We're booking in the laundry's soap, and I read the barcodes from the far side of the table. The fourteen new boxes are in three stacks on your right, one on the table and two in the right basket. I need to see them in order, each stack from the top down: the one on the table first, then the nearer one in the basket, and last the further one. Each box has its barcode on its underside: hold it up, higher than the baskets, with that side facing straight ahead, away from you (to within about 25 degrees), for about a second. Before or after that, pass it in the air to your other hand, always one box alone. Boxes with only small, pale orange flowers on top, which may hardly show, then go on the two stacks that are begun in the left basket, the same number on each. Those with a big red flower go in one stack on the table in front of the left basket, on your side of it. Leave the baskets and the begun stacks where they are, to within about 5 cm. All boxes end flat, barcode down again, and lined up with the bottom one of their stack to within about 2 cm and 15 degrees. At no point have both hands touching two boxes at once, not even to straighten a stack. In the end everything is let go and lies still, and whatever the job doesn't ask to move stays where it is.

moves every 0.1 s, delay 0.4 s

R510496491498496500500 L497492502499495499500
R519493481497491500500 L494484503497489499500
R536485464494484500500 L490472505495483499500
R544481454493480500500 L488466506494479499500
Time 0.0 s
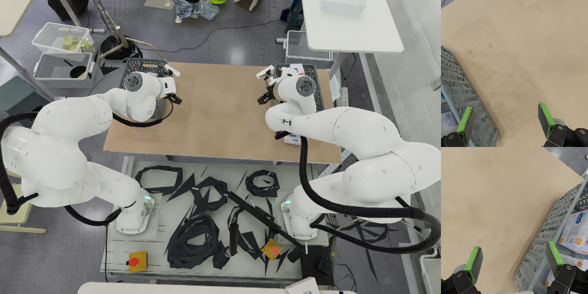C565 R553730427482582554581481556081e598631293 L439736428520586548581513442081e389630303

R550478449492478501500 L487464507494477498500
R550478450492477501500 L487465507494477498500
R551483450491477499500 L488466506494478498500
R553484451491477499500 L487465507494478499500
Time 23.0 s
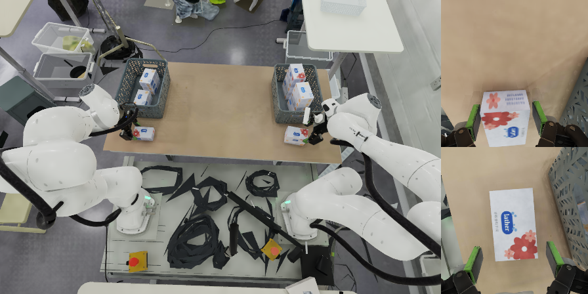C565 R598752383459591510523500597081e634651264 L392765391524597499507499600068e393631297

hold
hold
hold
hold
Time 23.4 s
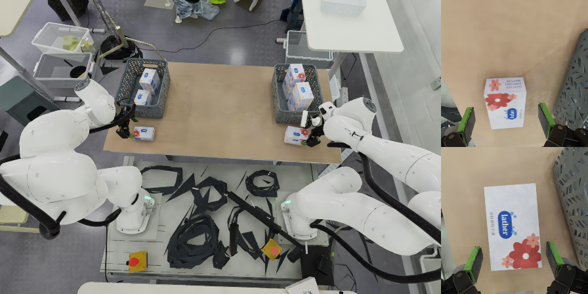C565 R597758383459591510523500597081e634648268 L392757391524597499508499600081e394633291

R500501500500499500460 L499488500
R500500500500499500460 L501475501501500500500
R500500500500500499460 L506458501504500500500
R501499501500500499460 L509452500506501500500
R498486500501500500460 L514452500508501500500
R496474500501500500460 L517453503509501499500
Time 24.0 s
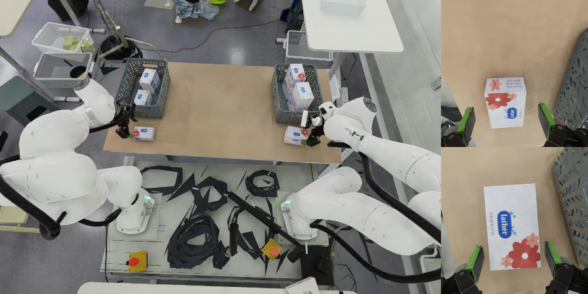C565 R597758383459591510523500597074e634648268 L392755391524597499508499600081e395633288

R485452502505500500460 L522456504512501498500
R475443504509500499460 L524457504513501498500
R461441506514501498490 L525457503514501499500
R456446507515501497490 L525458504514502499500
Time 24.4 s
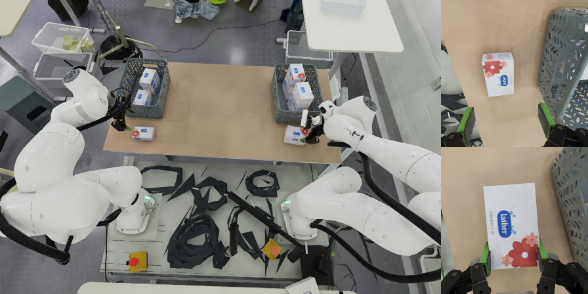C565 R597755384460591510523499597055e634650267 L396735392524597509509489599081e397640272

R451449508517501497490 L525457505515502498500
R450448510517501498490 L525457506515501498500
R450449510517501498490 L525457505514501499500
R451449510517500497490 L525458505514502499500
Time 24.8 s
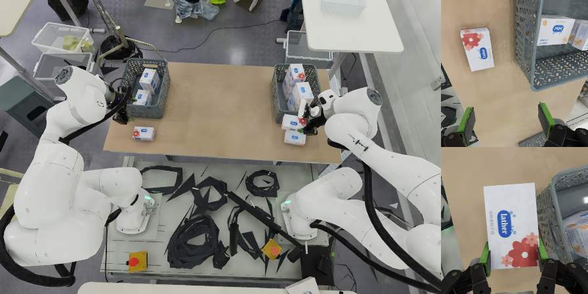C565 R588735386461590521522487597055e635658255 L404719394526593525510472595081e397649259

R450448510518500497490 L525457506515502498500
R451448511518501497490 L525457505515501498500e500515488
R453449512517502497490 L525458505514501498500e502513491
R452449512517501497490 L524457505514501499500
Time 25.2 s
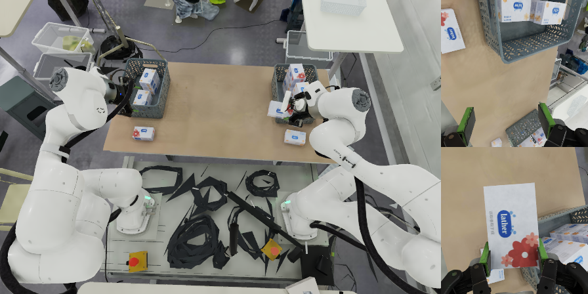C565 R566711391465582546521459589055e636662252 L415698396529584546512449585081e395659248

R453448513518501497490 L523457507515501499500
R454448513518501498490 L525457505515502498500
R454448512518502497490 L526457505515502498500
R452448512518502497490 L525457505514502498500
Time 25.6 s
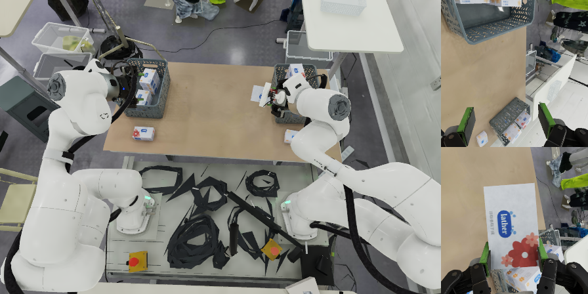C565 R548692395468571563520440577055e632656255 L423682398532573560512434574081e394665244

R452448512518502497490 L525457506515502499500
R453448513518501497490 L525457507514502499500
R453447513518501497490 L526457507515502498500
R452447512518501498490 L526456506514502498500
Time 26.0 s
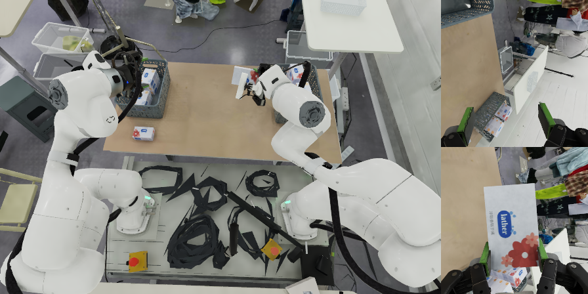C565 R528670400470554579517421560055e617648257 L433664401535558574512419558081e393666242

R454450512517501498490 L525458507514502499500
R456452512516501498490 L526459507514502499500
R468466509512501498490 L530467509512501499500
R478477506508501499490 L533476509509501499500
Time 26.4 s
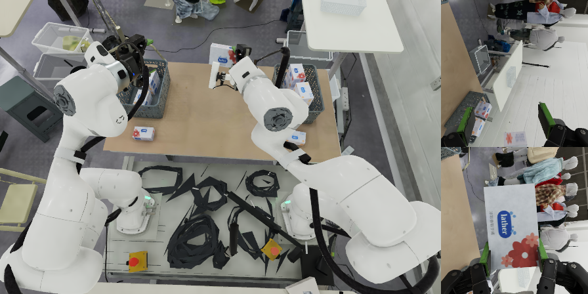C565 R508648404473533590513408538055e597644258 L443645403537540584511408538081e393664244

R491491502504500499490 L534486511506501499500
R497496500 L532492512504500499500
L530500511
L529501510
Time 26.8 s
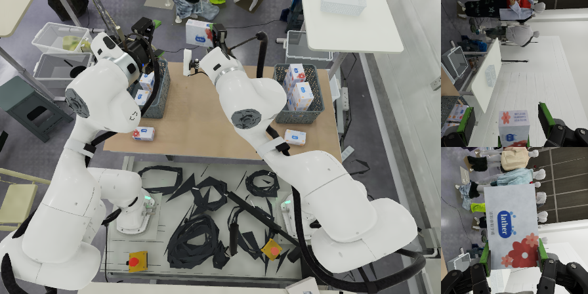C565 R490629408474514596510402517055e577644261 L453629405540522589510402519081e393659248

L525502509
L523502508
L513501505
L505499501
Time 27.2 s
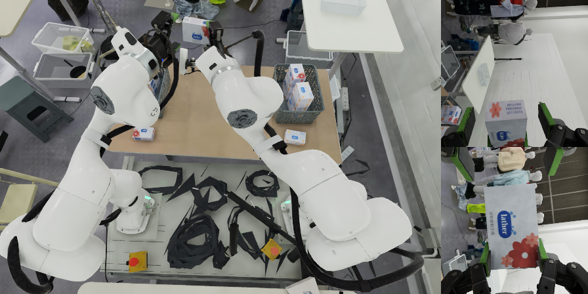C565 R488627409474511596509401514055e575644262 L466625409541516590510401513081e398653254

L499499500
hold
hold
hold
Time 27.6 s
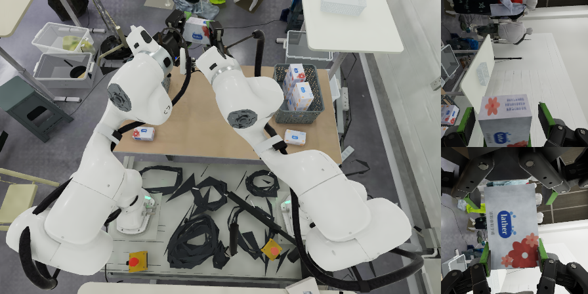C565 R488627409475511596509401513055e574645261 L475626412540516590510401513081e404650258

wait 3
L500501499500501500460
L500500499500500500460
L500500499500500500460
L500500500500500500460
L500499500500500500460
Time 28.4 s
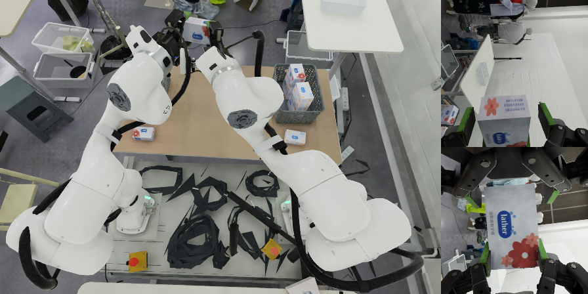C565 R488627409475510596509401513055e574645261 L475626412540516590509401513080e404650258

L500499500500500500460
L500499500500500500460
L500499500500500500460
R499501499499500500527
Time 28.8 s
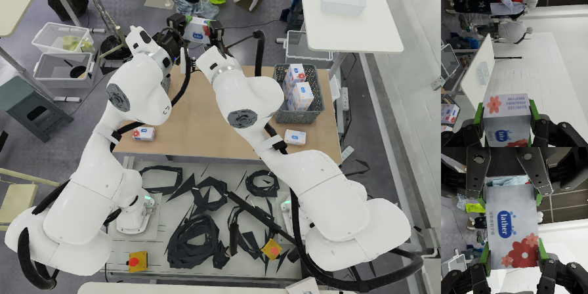C565 R488627409475510596509401513055e574645261 L475626411541516590509401513055e403651258

R499500499499500500527
R511501491499500500527 L486499502
R524501486499500500520 L472499505
R545510477497500501512 L454514503495500501490
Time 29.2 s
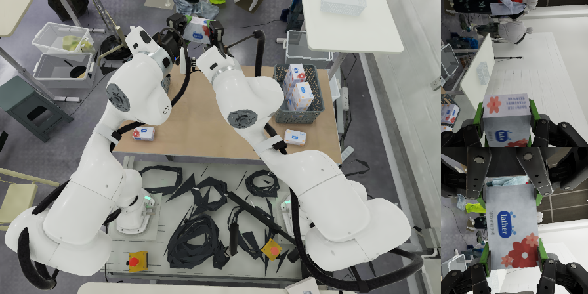C565 R488627409475510596509401513055e575645261 L475626411541516590509401513055e403650258

R555520473494500501500 L448529498490500501490
R558540480487500502500 L450548490483499502490
R552551487483500503500 L459558485480499502490
R547557493481500502500 L466565484478498502490
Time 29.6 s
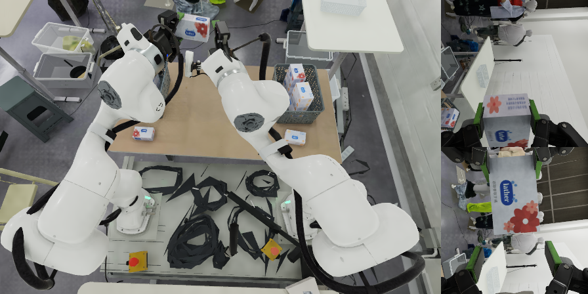C565 R492627406475511596509401514078e578645259 L469625413540516590509401513055e401650258

R548555494481500503500 L463563487479497502490
R548556492481500503500 L463563487479498503490
R547556492481499503500 L464562486479499502490
R547556492481499503500 L464563485479499502490
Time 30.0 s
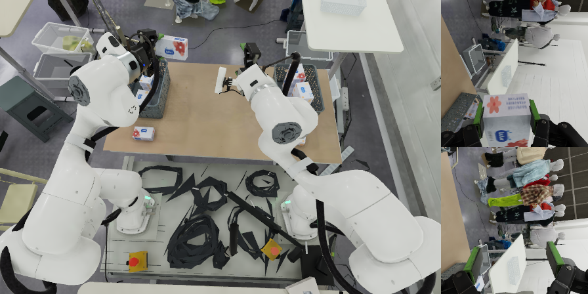C565 R515645397474528592513406532082e603650251 L448646410538539584511408538055e395656250

R546556492481499503500 L464563485479498502490
R546555493481499503500 L464561486479498502490
R546555493482499503500 L464562487479498502490
R546555493481499503500 L465562488479499502490
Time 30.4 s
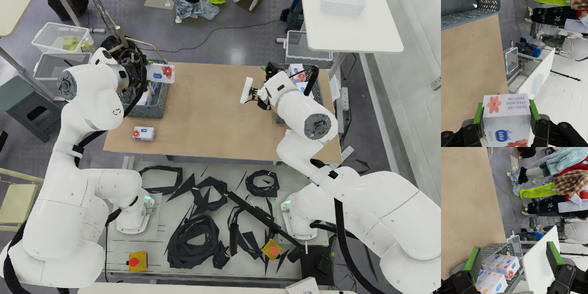C565 R532665395473548583517417554082e621654251 L434669406534562571511423562055e395660247

R546556492481499503500 L465562488479499502490
R547554493481500503500 L465561487479499501490
R547554494482500504500 L465561488479499501490
R547555494482500503500 L467563488480500502490
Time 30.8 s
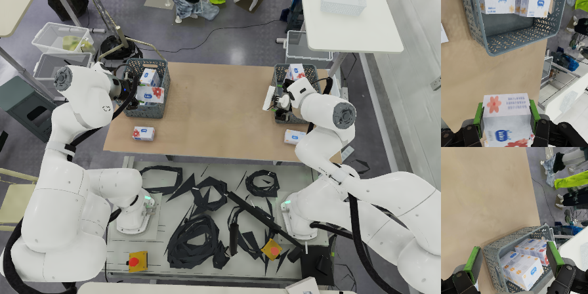C565 R553692391469570564520439576082e636664251 L417699399529584546510449586055e398656251

R546556494482499503500 L469564489481500502490
R547556495482500503500 L476560492485499501490
R546556496482500503500 L481557495489500500490
R541555496484500502500 L492542497495501500490
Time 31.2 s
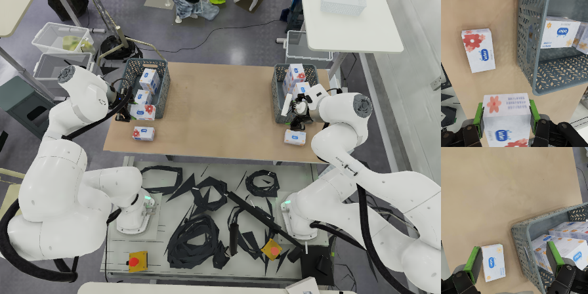C565 R571716387465583543522463590082e639668250 L402725394526595519508478597055e399645264

R536554497486500502500 L497530499
R521541500492500502500 L502517500
R511529502496500501500 L503515499
R503512501 L503510500
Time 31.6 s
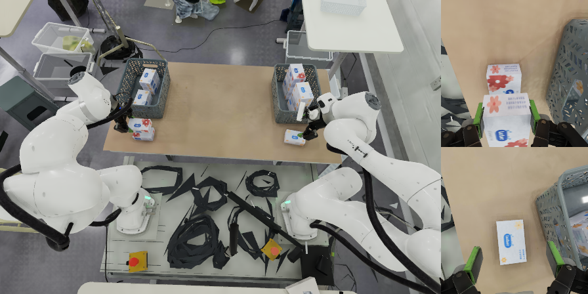C565 R590739384461590520523489597082e637661254 L392749391524597499507499600055e398635284

R503505500e504502502 L503504500
R503499501e504504497 L503500499
R502500500 L503500499
L503501498
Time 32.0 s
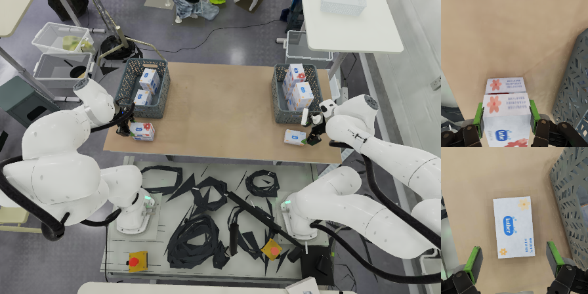C565 R597754383459591510523500597082e637652265 L391756391524597499507499600055e396633290

L503501498
L502500499
hold
hold
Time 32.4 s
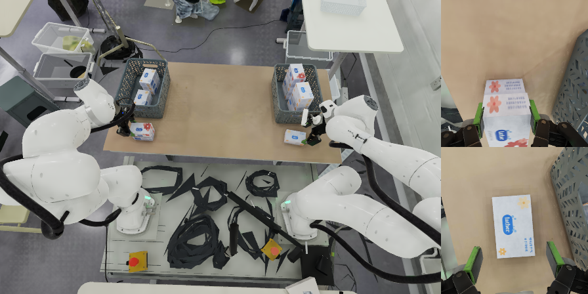C565 R597755383460591510523500597082e638652266 L391757391524597499508499600055e396633291

hold
hold
hold
R500507500 L500500500499500500527
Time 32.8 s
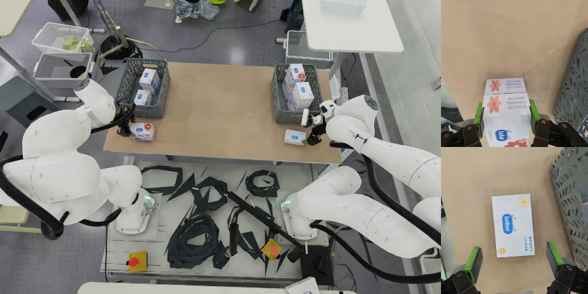C565 R597755383460591509523500597082e638652266 L392757391524597499508499600055e396633291

R500515500 L500500500499500500527
R500521501 L500491500500500500527
R500522502501499500500 L499482500500499501522
R500519501 L499478499500499501514
R499516501 L498481498499500501506
R499508501 L499492499
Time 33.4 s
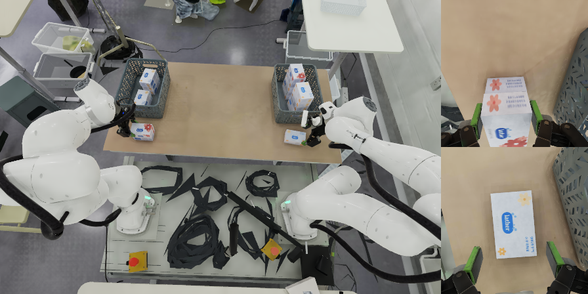C565 R598759383460591509523501597082e638651268 L392756391524597499508499600064e396633290

R500503501 L499498499
hold
L499501499
hold
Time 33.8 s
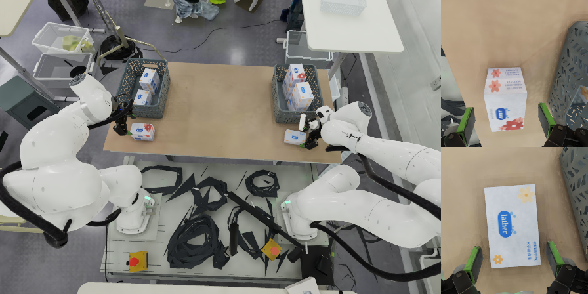C565 R598766383460591509522500597082e638648274 L392749391524597499508499600082e398634285

hold
R499499500500500500460 L505489501504500500500
R499499500500500500460 L511478503507501499500
R499499500500500500460 L518466503511501499500
R500498500500500500460 L520464502512501498500
R498486500501500500460 L521462503513501498500
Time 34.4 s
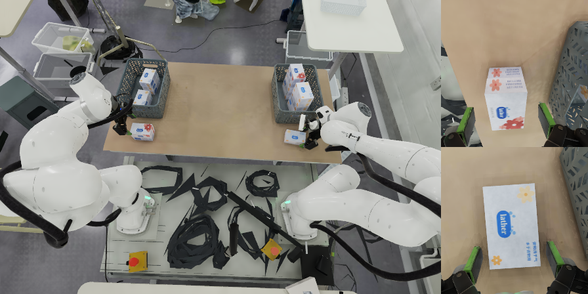C565 R598767383460591509522500597080e638648275 L392748391524597499508499600082e398635283

R497475500501500500460 L522463502512501498500
R487455502505500500460 L521463503512501499500
R479446503507500499460 L521463504512501499500
R466442505511501498490 L521463504512501499500
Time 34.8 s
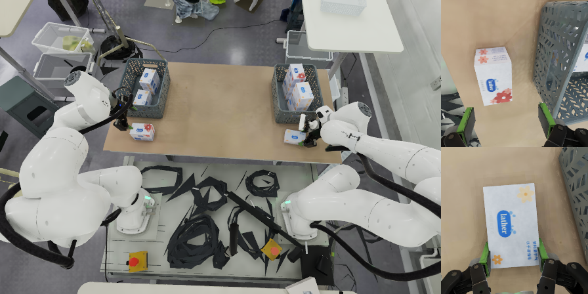C565 R598766383460591509522500597055e638648275 L397736393525596512509485599082e399641271

R461446506513501498490 L521463504512502498500
R455449509516500498490 L521463504512502498500
R454450509516500497490 L520463504512501498500
R453449510516501498490 L521462504512501499500
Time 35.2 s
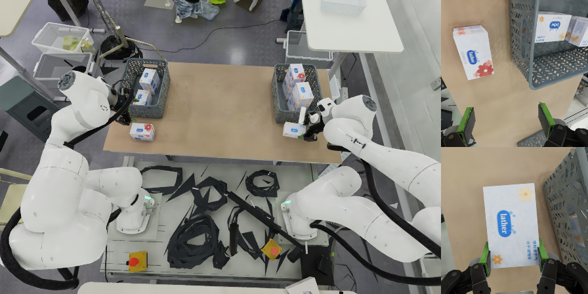C565 R591747385461590518522491597055e639656261 L406718395527591531510465593082e399652255

R453449510515501498490 L521462504512501499500
R454448510516501498490 L521462505512501498500e501513490
R454448509516501497490 L521463505512501498500e501512491
R455449511516501497490e488479512 L520463504512501499500
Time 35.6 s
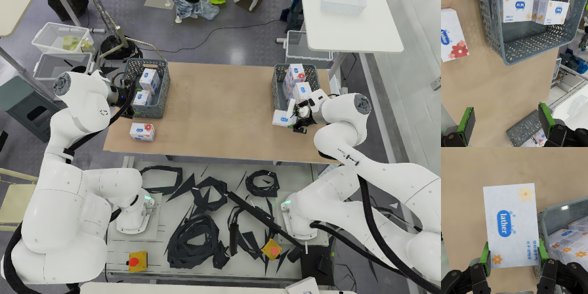C565 R574726389464585538521468592055e640664254 L415702396529584546512449585082e397660248

R455450512515501497490e482475513 L520462504512502499500
R453449511515500498490 L521462504512502498500
R454448511516500497490 L521463505512501498500
R456448512517501497490 L520462505513501498500
